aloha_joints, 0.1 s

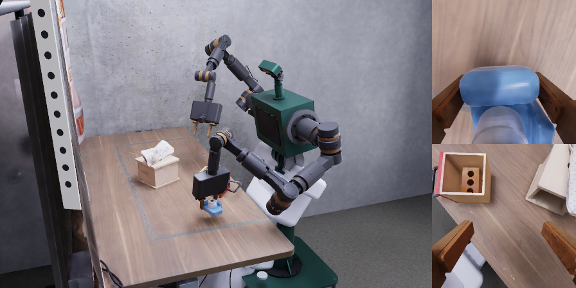R joints 57 89 132 86 -33 34 1, 408 -31 216, 33 35 -88, 75 -67 1, 61. L joints 2 65 -42 -80 -76 111 27, 516 368 64, 5 -21 -98, -96 -27 1, 52. Camera 963 1674 817, -32 -88 -34, -94 34 0
[0.035, 1.135, -0.728, -1.401, -1.324, 1.946, 0.463, 0.72, 1.001, 1.550, 2.299, 1.504, -0.584, 0.592, 0.012, 0.84]

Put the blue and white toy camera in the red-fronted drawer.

[-0.036, 1.185, -0.733, -1.410, -1.387, 2.008, 0.496, 0.16, 1.001, 1.550, 2.299, 1.504, -0.584, 0.592, 0.012, 0.83]
